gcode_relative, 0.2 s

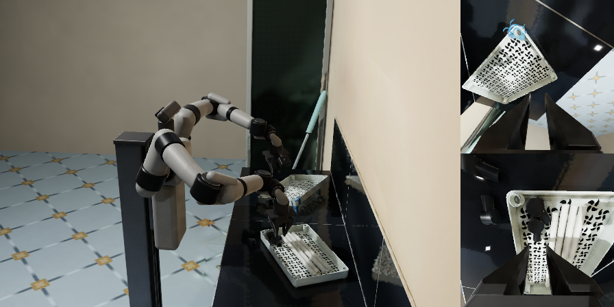R 462 -55 65, 0 -1 -100, 90 43 0, 29. L 424 295 173, 3 13 -99, -89 -44 -8, 25. Base. Camera 496 -1553 925, -14 93 -34, 99 15 0

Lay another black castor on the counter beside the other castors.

T1 G91 G1 X0.8 Y2.4 Z-1.4 A0.3 B-0.4 C-0.8 S28.8
T2 G91 G1 X0.0 Y0.0 Z0.0 A0.0 B0.0 C0.0 S25.2
